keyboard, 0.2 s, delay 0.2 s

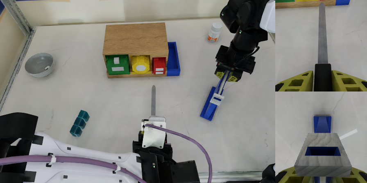R 254 499 366, 0 100 0, 87 0 -49, 15. L 19 548 205, 6 53 84, 100 -1 -6, 21. Camera 619, -4 84 54, 100 5 0

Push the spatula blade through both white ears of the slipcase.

R> x15 L> d19 r16 s29 e4 x21
